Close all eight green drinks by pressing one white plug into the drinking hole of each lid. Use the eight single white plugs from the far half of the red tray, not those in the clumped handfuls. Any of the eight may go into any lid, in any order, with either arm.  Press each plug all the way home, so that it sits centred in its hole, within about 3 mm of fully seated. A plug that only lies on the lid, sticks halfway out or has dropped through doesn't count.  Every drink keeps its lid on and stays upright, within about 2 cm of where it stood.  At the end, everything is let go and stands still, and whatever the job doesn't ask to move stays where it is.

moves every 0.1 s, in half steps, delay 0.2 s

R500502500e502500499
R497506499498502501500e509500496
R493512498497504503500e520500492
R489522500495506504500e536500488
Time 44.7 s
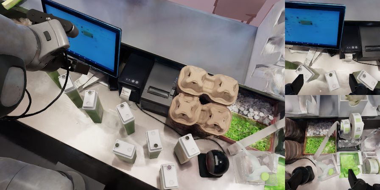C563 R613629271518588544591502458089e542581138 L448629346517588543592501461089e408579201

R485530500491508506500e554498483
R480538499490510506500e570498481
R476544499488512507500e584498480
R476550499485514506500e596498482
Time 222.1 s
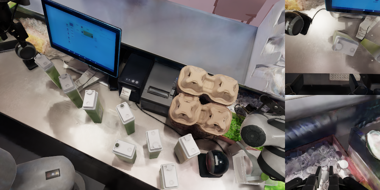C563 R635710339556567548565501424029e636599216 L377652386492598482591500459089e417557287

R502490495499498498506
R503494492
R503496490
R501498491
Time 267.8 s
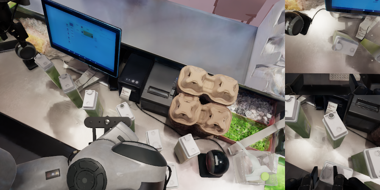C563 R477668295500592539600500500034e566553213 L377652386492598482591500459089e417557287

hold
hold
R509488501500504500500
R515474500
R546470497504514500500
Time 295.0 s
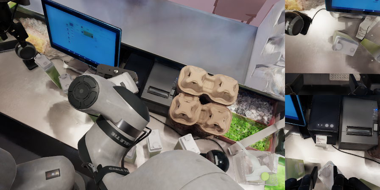C563 R480668333511592537596499473035e537560219 L377652386492598482591500459089e417557287

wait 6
R501486502501502502540
R504470500500502500540
R526464490502506499540
R550460478504510499540
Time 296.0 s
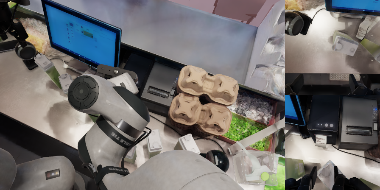C563 R480668333511592537596500472046e538560219 L377652386492598482591500459089e417557287

R581460460504516499535
R606466441504518499527
R631470423504522500518
R646474406504526500509
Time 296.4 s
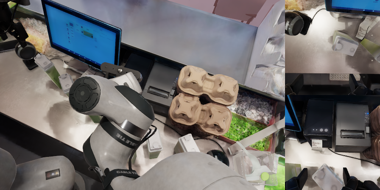C563 R490663332517589541593499465084e546557216 L377652386492598482591500459089e417557287

R659476395504528500500
R666478387504530500500
R673480387505532502500
R675482388507532502500
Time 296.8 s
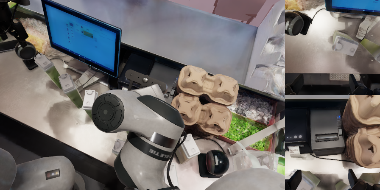C563 R513660321527586543587498451090e565553209 L377652386492598482591500459089e417557287

R673482387507530502500
R669482389508530499500
R663484391508530499500
R659486395508528499500
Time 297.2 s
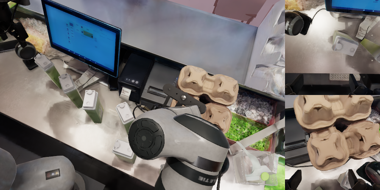C563 R536658310535584541578498438090e583555199 L377652386492598482591500459089e417557287

R643488403506526500500
R630490410506524498500
R607492423506520498500
R590494434504516499500
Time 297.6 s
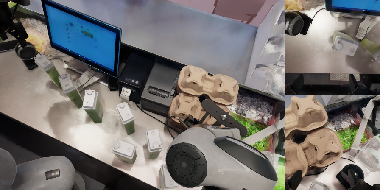C563 R559656299543581539568499427090e599561184 L377652386492598482591500459089e417557287

R569498447502512499500
R553500455502508499500
R533502468
R516504476
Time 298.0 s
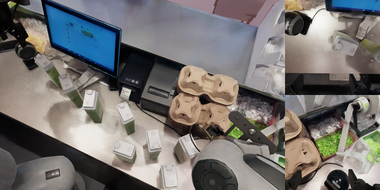C563 R571655292548579538561501421090e606567173 L377652386492598482591500459089e417557287

R508504482
R505504485
R505504490
R502502493
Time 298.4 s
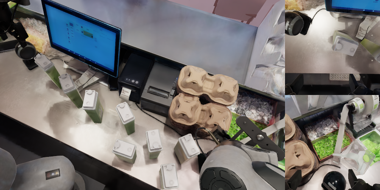C563 R573655290548579538561501421090e608569170 L377652386492598482591500459089e417557287

R500502496
hold
hold
hold
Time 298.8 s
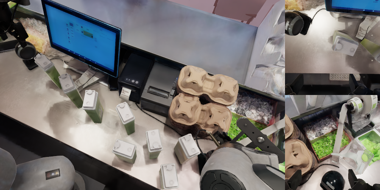C563 R573655289548579537561501421090e608570169 L377652386492598482591500459089e417557287

hold
hold
hold
hold
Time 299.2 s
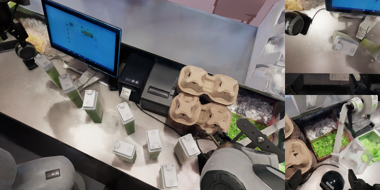C563 R573655289548579538561500421090e608570169 L377652386492598482591500459089e417557287

hold
hold
hold
hold
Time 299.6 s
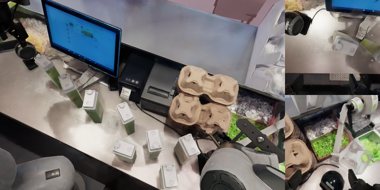C563 R573655289548579538562500421090e608570169 L377652386492598482591500459089e417557287

hold
hold
hold
hold
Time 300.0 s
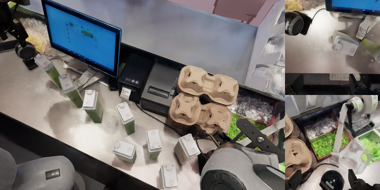C563 R573655289548580537561500421090e608570169 L377652386492598482591500459089e417557287

done
